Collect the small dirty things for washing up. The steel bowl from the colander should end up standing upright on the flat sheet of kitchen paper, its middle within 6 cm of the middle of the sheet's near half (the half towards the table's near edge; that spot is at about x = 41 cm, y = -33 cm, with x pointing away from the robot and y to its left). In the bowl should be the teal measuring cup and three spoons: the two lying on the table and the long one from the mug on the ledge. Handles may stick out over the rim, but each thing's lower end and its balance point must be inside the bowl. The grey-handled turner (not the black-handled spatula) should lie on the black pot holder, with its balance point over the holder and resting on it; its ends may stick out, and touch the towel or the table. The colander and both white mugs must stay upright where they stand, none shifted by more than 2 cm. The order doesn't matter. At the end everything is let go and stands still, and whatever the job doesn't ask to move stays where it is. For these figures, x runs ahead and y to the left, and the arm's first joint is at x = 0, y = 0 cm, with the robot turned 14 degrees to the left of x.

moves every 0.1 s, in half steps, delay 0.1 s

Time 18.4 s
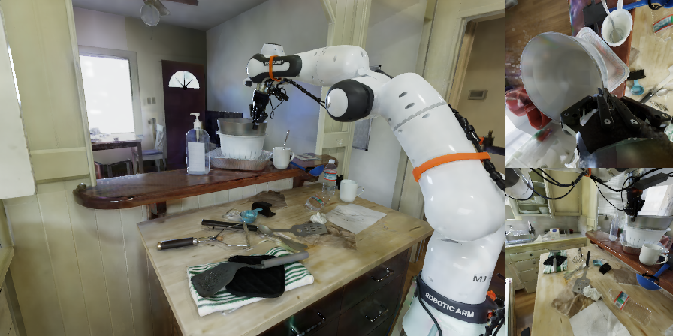C516 R502537542483594529546534418007e573502421

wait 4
R500488500
R500476500504500501493
R503454496506500503493
R505432493508500503493
R513396482511500506493
R521370469513500506493
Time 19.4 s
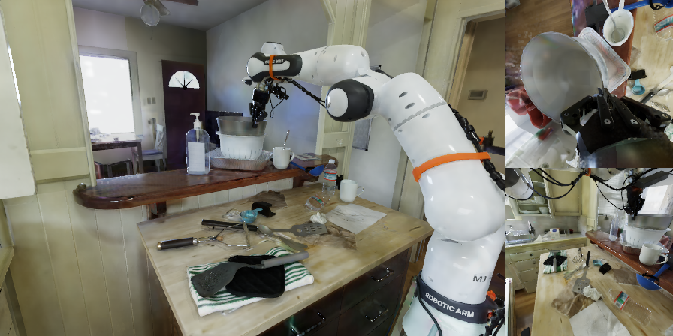C516 R502530542481593532546538420007e574500419

R528362460513502506493
R533370452513502506493
R531402454510502503493
R526430459506502503493
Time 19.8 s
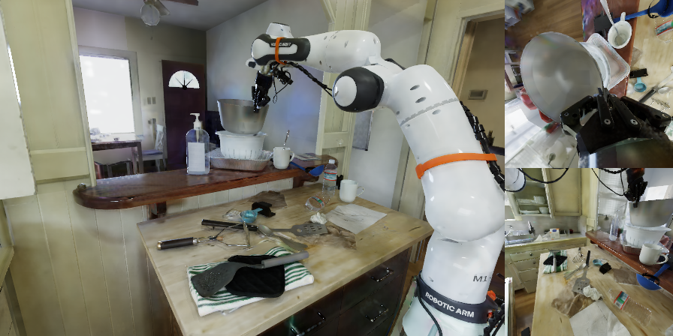C516 R504514538477590538545544422007e576494415

R521462469
R517480480
R514490486
R514490490
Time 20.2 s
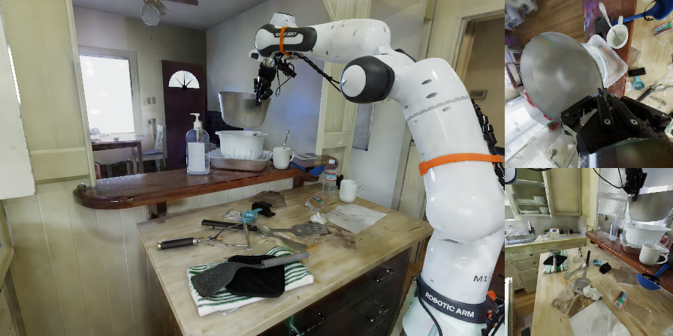C516 R505511536477589538544545422007e578490412

R512486490
R512482488
R510482487
R508488489
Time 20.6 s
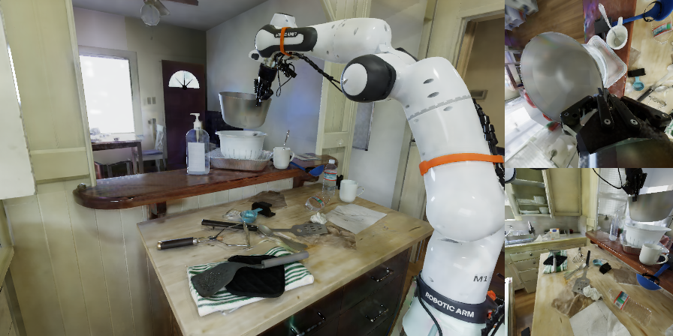C516 R505510535477589539545545423007e579489411

R507494493
R504502499
R501504504
R499504506
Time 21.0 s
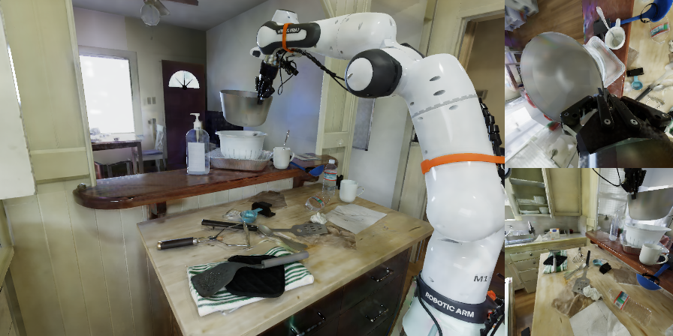C516 R506509534477589539544545422007e580488409

R497502506
R497500506
R497500506
R499500506
R499500506
R497500506
R497500504
R497500504
R497498504
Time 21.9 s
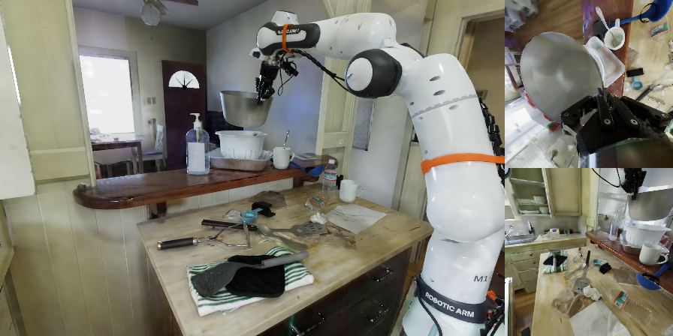C516 R506509534477589539544545422007e579488409

R497498504
R497496504
R500498502
hold
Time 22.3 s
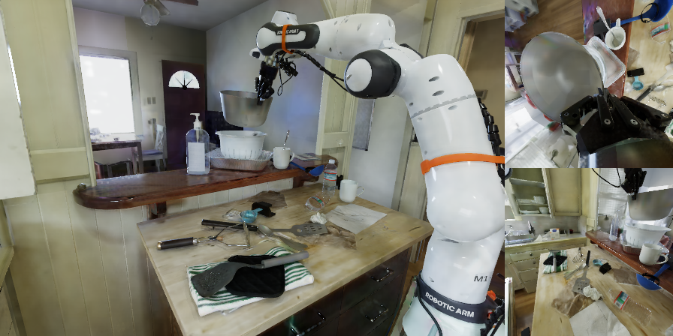C516 R506509535477589540544546423007e579488410

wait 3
R514500486498502500493
R526500475498504500493
R558500448496510499493
R587500417494516499493
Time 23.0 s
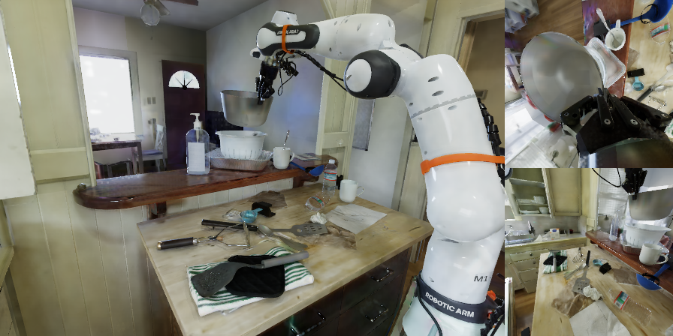C516 R508509535478589540542546422007e581486407

R615506385494520499493
R635512360492524501493
R648530343490524501493
R653546338490524503493
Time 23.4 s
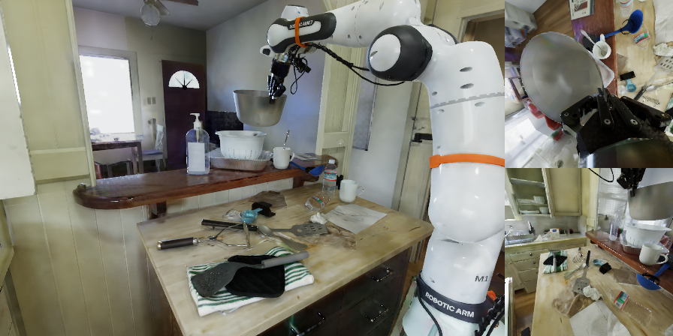C516 R525507524485590541532543416007e591477395

R650566342492524503493
R645582347492524503493
R640596356493524503493
R637606364495524503493
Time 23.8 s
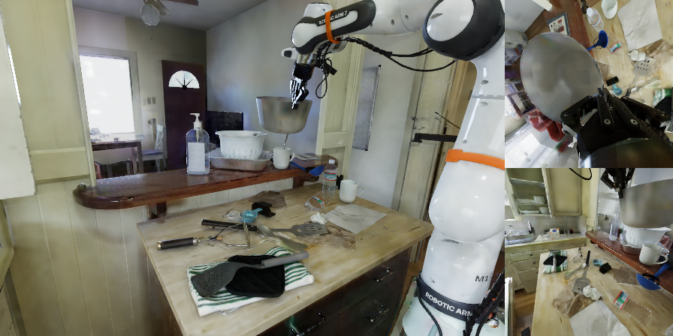C516 R546515507492592538519538410007e607470377

R633616378496524501493
R630622385498524502493
R624626395498524502493
R621628400498522502493
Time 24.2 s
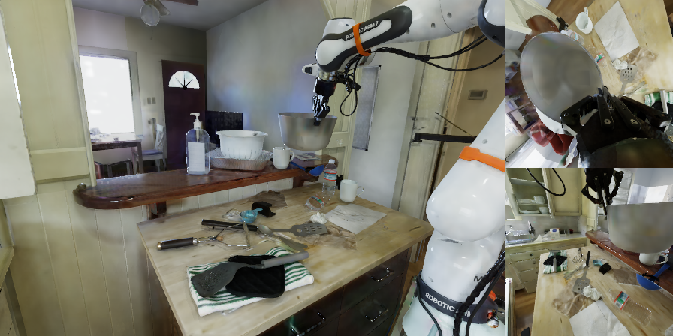C516 R566531495498594535506535406007e618469363

R619626404500522502493
R619624406500522502493
R617624406500524502493
R616622408500524502493
